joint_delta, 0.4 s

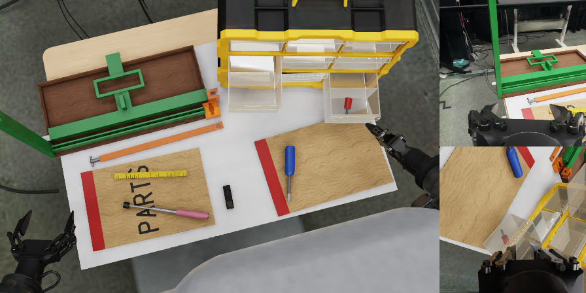R joints 51 -44 -127 110 -72 12 1, 290 -392 154, 72 21 -66, 48 53 70, 26. L joints 115 -64 -51 -115 -21 11 20, 286 322 169, 78 -24 -58, -27 -96 3, 89. Camera 120 1 1197, 20 -5 -98, -25 -97 0

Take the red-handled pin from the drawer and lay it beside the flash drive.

R495620561540540576333501
